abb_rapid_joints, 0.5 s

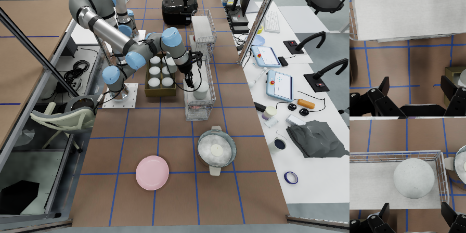R joints 54 -97 108 -119 -76 -34, 529 -512 319, 37 1 -93, 1 -100 -1, 87. L joints -91 -91 -89 -86 90 0, 518 233 353, 4 0 -100, -3 -100 0, 87. Camera 427 -1134 1008, 0 49 -87, 100 -1 -1
T_ROB_R: MoveAbsJ [54.1,-97.2,108.3,-119.4,-75.7,-34.2], vmax, fine, tool0;
T_ROB_R: g_MoveTo 87.2;
T_ROB_L: MoveAbsJ [-91.0,-91.2,-88.8,-86.2,90.2,0.0], vmax, fine, tool0;
T_ROB_L: g_MoveTo 87.1;

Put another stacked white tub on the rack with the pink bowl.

T_ROB_R: MoveAbsJ [64.6,-100.2,115.0,-124.4,-79.6,-24.4], vmax, fine, tool0;
T_ROB_R: g_MoveTo 87.6;
